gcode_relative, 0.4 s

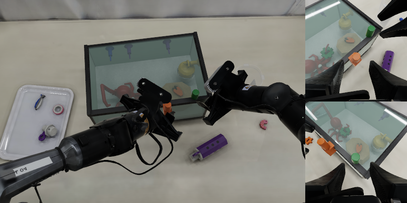R 309 -133 190, 42 52 -75, 78 -63 0, 45. L 268 -16 196, 53 -42 -74, -62 -78 0, 47. Camera 3 4 852, 40 1 -92, -2 -100 -1

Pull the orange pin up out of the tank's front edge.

T1 G91 G1 X6.2 Y10.0 Z-11.8 A0.1 B0.3 C0.4 S44.8
T2 G91 G1 X12.7 Y-9.4 Z-17.0 A0.0 B0.0 C0.0 S46.1
